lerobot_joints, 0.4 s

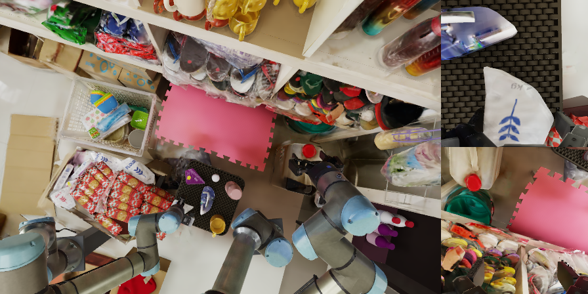R joints 44 -126 111 -96 -71 -41, 378 -544 412, 48 -1 -88, 1 100 -1, 88. L joints 3 -61 114 -143 -90 -147, 166 -58 -43, 0 0 -100, -88 48 0, 87. Camera 372 -231 1202, 6 -4 -100, -8 -100 4
{"right_j1.pos": 44.1, "right_j2.pos": -126.4, "right_j3.pos": 110.7, "right_j4.pos": -96.3, "right_j5.pos": -70.6, "right_j6.pos": -41.2, "right_grip.pos": 100, "left_j1.pos": 3.3, "left_j2.pos": -61.2, "left_j3.pos": 113.8, "left_j4.pos": -143.1, "left_j5.pos": -89.6, "left_j6.pos": -147.2, "left_grip.pos": 99}

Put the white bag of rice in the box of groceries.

{"right_j1.pos": 44.1, "right_j2.pos": -126.4, "right_j3.pos": 110.7, "right_j4.pos": -96.3, "right_j5.pos": -70.6, "right_j6.pos": -41.2, "right_grip.pos": 100, "left_j1.pos": 3.4, "left_j2.pos": -60.5, "left_j3.pos": 114.0, "left_j4.pos": -144.1, "left_j5.pos": -89.6, "left_j6.pos": -147.7, "left_grip.pos": 54}
